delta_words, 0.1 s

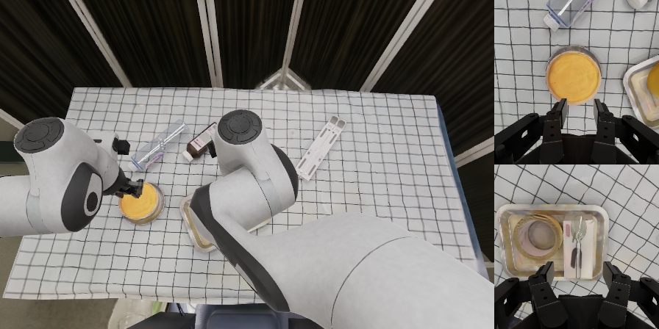R -8 690 207, 0 100 0, 90 0 44, 60. L -304 688 188, 0 100 0, 100 0 -1, 34. Camera 863, 1 93 37, 100 -1 0

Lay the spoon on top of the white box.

R left 1 up 3 away 4 tipaway 0 open 1 L right 0 open 1
